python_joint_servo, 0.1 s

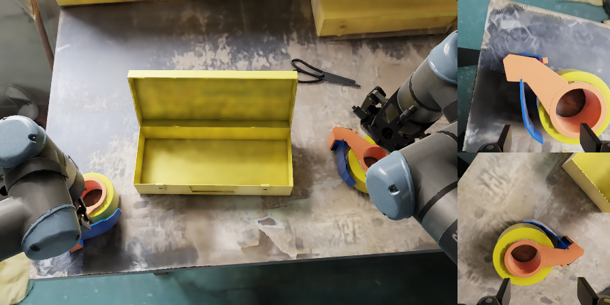R joints -71 -75 -123 -64 87 -107, 424 -313 205, 15 0 -99, 81 57 12, 69. L joints -73 -80 -131 -58 90 -83, 393 288 118, 2 0 -100, 98 17 2, 71. Camera 83 23 957, 42 -4 -91, -13 -99 -1
right.servo_j([-1.244, -1.311, -2.145, -1.122, 1.522, -1.861])
right.gripper.move(0.069)
left.servo_j([-1.266, -1.404, -2.279, -1.013, 1.565, -1.446])
left.gripper.move(0.071)

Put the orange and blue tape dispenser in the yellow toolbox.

right.servo_j([-1.247, -1.470, -2.160, -1.040, 1.557, -2.422])
right.gripper.move(0.070)
left.servo_j([-1.277, -1.444, -2.294, -0.977, 1.571, -1.518])
left.gripper.move(0.070)
